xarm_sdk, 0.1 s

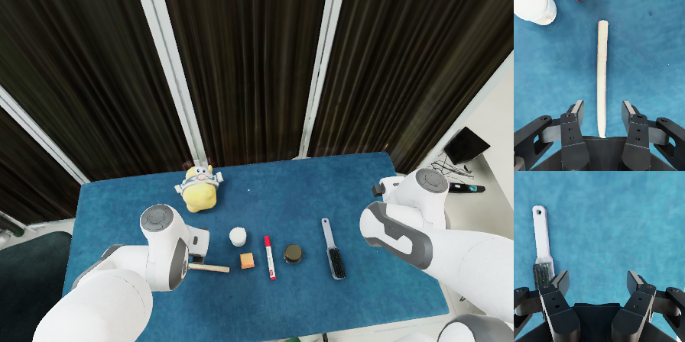R 383 -386 136, 2 3 -100, 6 -100 -3, 68. L 341 194 112, 0 0 -100, -99 15 0, 44. Camera 66 -2 1110, 49 -3 -87, -7 -100 -1
right.set_servo_cartesian([382.9, -386.2, 135.6, -178.1, -1.3, 3.6])
right.set_gripper_position(676)
left.set_servo_cartesian([340.7, 194.4, 111.8, 179.8, -0.2, -98.9])
left.set_gripper_position(444)

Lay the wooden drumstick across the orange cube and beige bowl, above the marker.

right.set_servo_cartesian([388.8, -398.0, 133.7, -180.1, 0.2, 3.2])
left.set_servo_cartesian([340.0, 191.1, 105.8, 180.0, -0.1, -98.3])
left.set_gripper_position(446)
